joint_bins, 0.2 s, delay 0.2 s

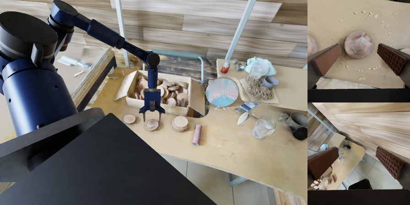R joints 85 -60 -144 85 122 47, 325 -510 480, 77 -1 -64, -35 -85 -40, 75. L joints 29 32 -85 62 -62 -64, 328 340 38, -32 -26 -91, -67 74 2, 74. Torso joints 149. Base. Head 42 50. Camera 8 42 720, 48 43 -77, 67 -74 0

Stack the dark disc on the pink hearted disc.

128 128 128 128 128 128 255 109 130 147 136 98 103 255 128 128 128 128 128 128
